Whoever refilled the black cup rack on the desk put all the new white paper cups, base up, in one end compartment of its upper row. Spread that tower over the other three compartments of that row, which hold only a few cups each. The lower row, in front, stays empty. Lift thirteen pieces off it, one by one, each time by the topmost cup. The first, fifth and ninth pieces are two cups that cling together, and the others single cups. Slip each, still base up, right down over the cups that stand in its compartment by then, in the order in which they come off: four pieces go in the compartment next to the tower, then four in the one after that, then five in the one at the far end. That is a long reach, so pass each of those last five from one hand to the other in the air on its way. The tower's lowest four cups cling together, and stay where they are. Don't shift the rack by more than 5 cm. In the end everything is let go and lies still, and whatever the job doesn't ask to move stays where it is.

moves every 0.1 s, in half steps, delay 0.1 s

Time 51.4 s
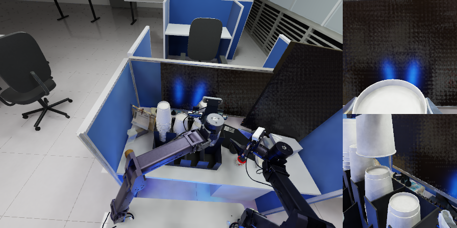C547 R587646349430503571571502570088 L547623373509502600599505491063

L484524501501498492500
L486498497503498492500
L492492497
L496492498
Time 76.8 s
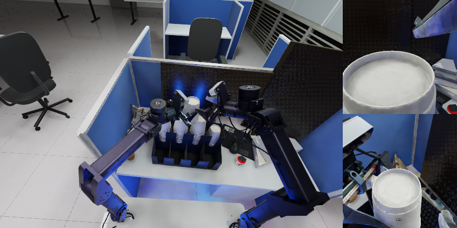C547 R536606362428539558563500577086 L531616367587502549549500413072

R453516542502500502493
R470506529 L500500500500500500490
R487496515504502502477
R495494506504502502478 L500500500500500500504
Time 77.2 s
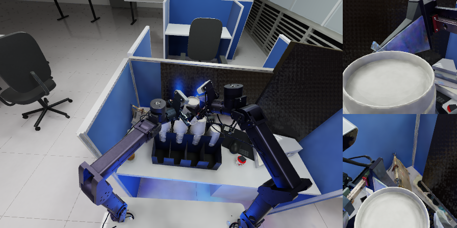C547 R529609367428538558563500578070 L531616367587502549549500413072

R498496504502500500488
R496498500500498502495 L500500500500500500490
R498498500500498502495
R498498500502500502495 L500500500500500500504
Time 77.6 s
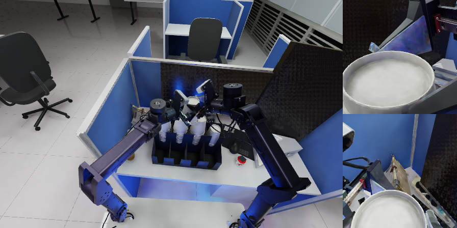C547 R529609368429538559564500577063 L531616367587502549549500413072

R498498500500500502505 L500500500500500500516
L500500498500500500516
L485500491500500500511
L471500484
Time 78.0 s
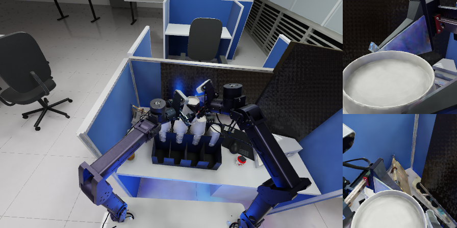C547 R529609368429538559564500577063 L530616367587502549549500413087

R518498500500506500500 L437504471500496500500
R538498503500514500500 L411512463498494500500
R583496507502530500500 L394530477500480500500
R622492514502546500500 L391548493498468500500
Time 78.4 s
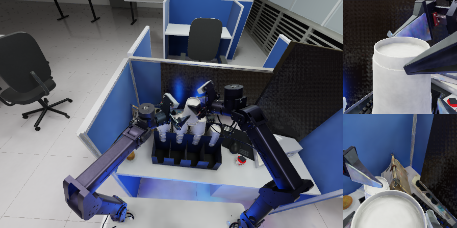C547 R534610367433539563569501573063 L514617361584501554554500416087

R642488518502554500500 L393564513498458498500
R644492518502556502500 L393562521500454498500
R632504515500552502500 L407552520500460498500
R617510512500546500500 L421542517500464498500
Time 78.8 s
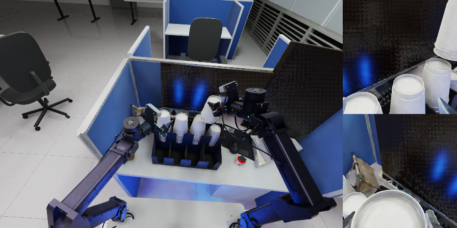C547 R562609370458538582589501545063 L494630363566502575575500434087

R575548510502530500500 L447528513500476498500
R543584506502518500500 L465520509500484500500
R517594507502508500500 L482510506500492500500
R508584505504506500500 L492506505
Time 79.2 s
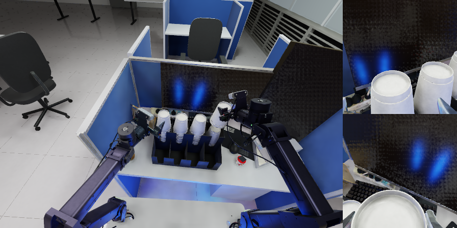C547 R571624371469541586594501534063 L487633364557501582582500443087

R506552503508504501500 L498504504
R506530503506504501500 L498504502
R504504504506502499500 L498504502
R504496502 L498506502
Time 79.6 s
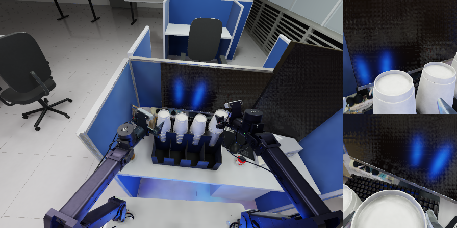C547 R571633371469539587594501533063 L487633364557501582582500443087

R506496501 L498504502
R506496501
R506496501
R504496500
R504498500
hold
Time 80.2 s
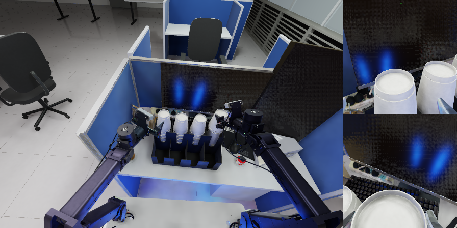C547 R571632371469538587594501533063 L486634364557501582582500443087

hold
hold
R500514500 L505508508
R502526500 L509514515
R502550500 L523532530
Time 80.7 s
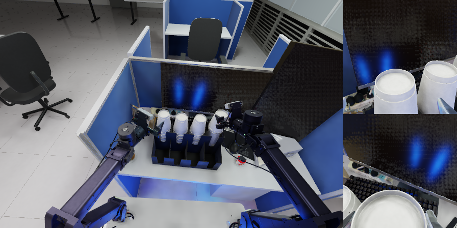C547 R571635371470539587595501532063 L487635366557502582582500443087

R500562500502500498500 L532546543
R500572502 L534552547
R500570504 L532544543
R500562504 L527530536
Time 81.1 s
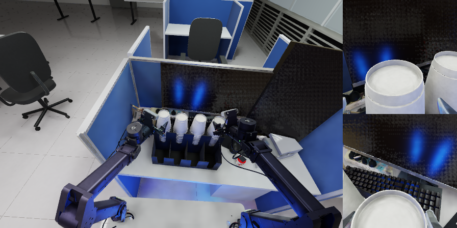C547 R571649370470540587595500533063 L493645374557503582582500443087

R499552506 L522524528
R499538506 L516512519
R498526504 L511504511
R500510502502500502516 L506494505504500498478
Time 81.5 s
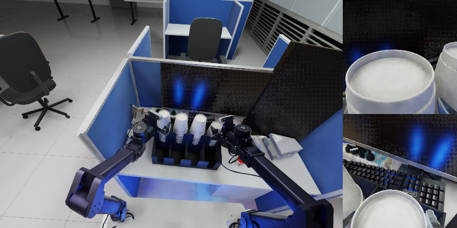C547 R571657371470538588595499532063 L496650379556503583583500444087

R500506502500500500516 L502494502502502498478
R505494486500500500510 L502478498502502498487
R509486467 L504464496502502498493
R515460437498496500500 L501428494502502500493
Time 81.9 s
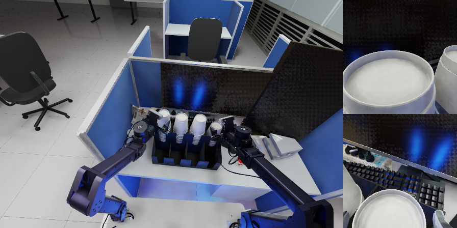C547 R572655368471536589595499532078 L496648379557501582582500443072

R515444416496494500500 L501398492500500500493
R480426433494480501500 L503380492
R444416461494468501500 L505382492496502500490
R414412481492458499505 L535422485494514503490
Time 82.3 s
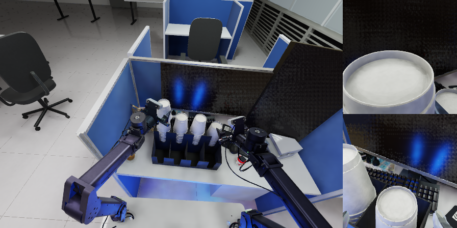C547 R571638358463534586592499539078 L497625379557499582582500443072

R403412490492454499505 L564454474494526503504
R401412492492454499506 L607492463494542504500
R401412492492454499500 L629506455496550504490
R411422492492458499500 L624506453500550502490
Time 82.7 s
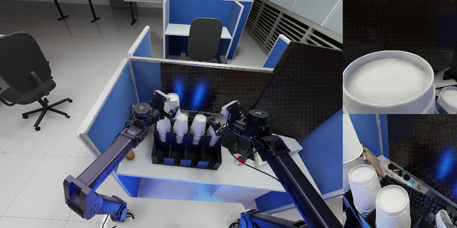C547 R553618358441535573578499563085 L514619374573501568568499427072

R423436493492462499500 L609502457500544500504
R447462492492474499500 L574496470502530500500
R463482491494482499500 L546494480502520500500
R481498492494490499500 L523492486504510500490
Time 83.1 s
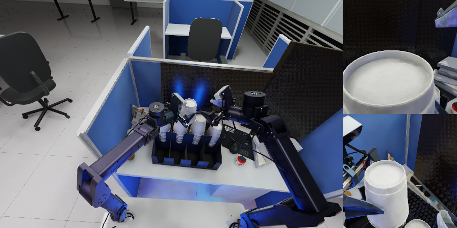C547 R542607359430536562566499575085 L530621368586502551551498414072

R489504493496494498500 L509494491502506500490
R496508494496496498500 L504494496502502500504
R496508496 L502494496
R496508496 L502496496
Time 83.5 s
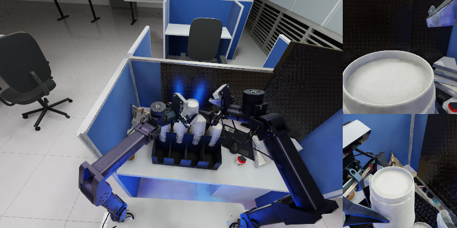C547 R542606358429536561565499576085 L530620368587502550550499413072

R496508496 L502496496502502500490
R496506496 L502496496
R498504498 L500496498502502500504
L500496498
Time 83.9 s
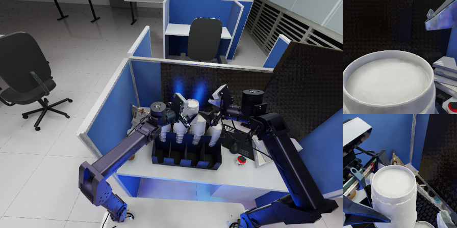C547 R541607358429537559564500577085 L531620367587502549549499413072

L500496498502500500490
hold
L500498500500500500504
R483506513
